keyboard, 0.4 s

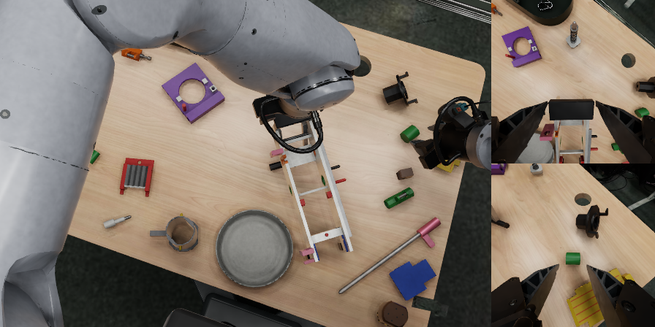R 331 890 321, -30 86 41, 80 -1 60, 44. L 81 805 331, -4 99 16, 96 -1 29, 77. Camera 937, 0 96 29, 100 0 0

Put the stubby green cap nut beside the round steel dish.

R> a6 f16 w7 x1 L> r17 s3
